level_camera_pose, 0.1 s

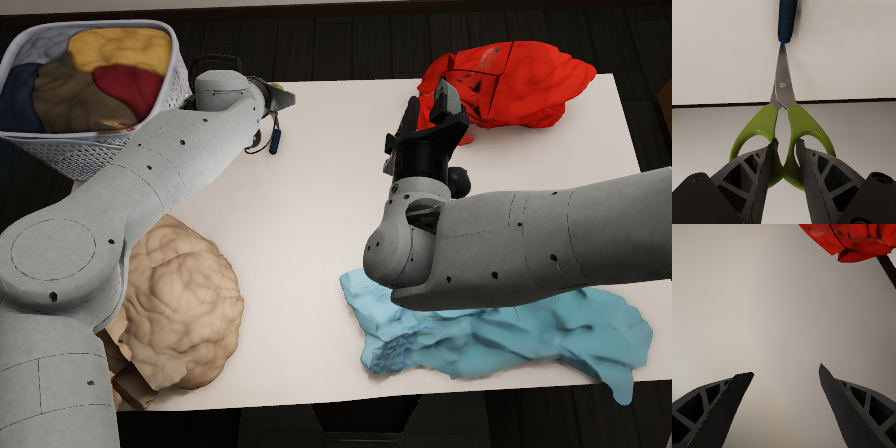R 100 508 411, 15 6 99, -56 82 3, 59. L -178 697 578, 5 70 71, -100 0 7, 20. Camera 845, -5 92 39, 100 6 0
R525627353515506599444582503059 L455674395505570571400500507020

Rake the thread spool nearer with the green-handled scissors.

R525627353515506599444582504060 L455674392504571571400500507000
